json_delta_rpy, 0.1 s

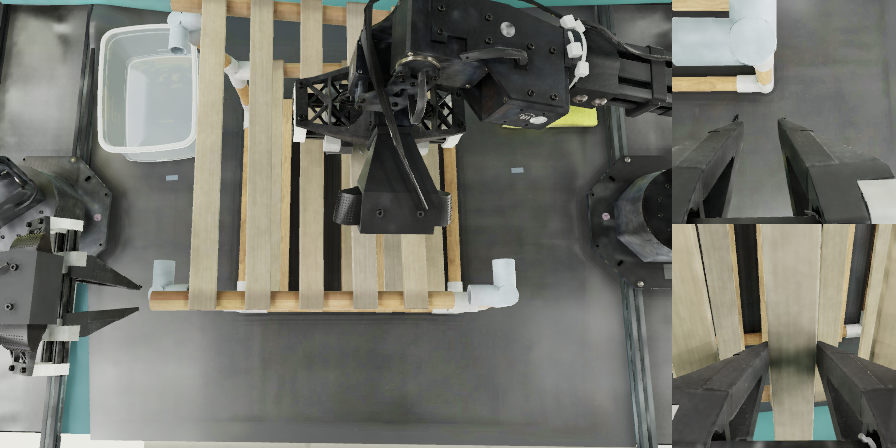R 26 -15 293, 0 16 -99, -2 99 16, 23. L -132 240 241, 0 -65 -76, -100 0 -1, 18. Camera -163 -1 811, 20 2 -98, 1 -100 -2

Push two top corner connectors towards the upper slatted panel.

{"right": {"position": {"x": 0.6, "y": -0.3, "z": 0.2}, "grip": 0.00}, "left": {"grip": 0.22}}
